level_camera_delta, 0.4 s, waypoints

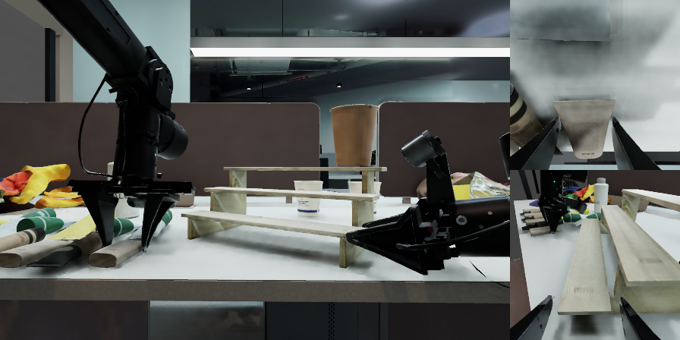R 136 77 354, -81 17 55, 56 1 83, 68. L -175 101 400, -1 97 -23, 100 1 -2, 48. Camera 116, 0 0 100, 100 0 0

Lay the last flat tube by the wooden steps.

R515497490500500500502 L501481501500500500501
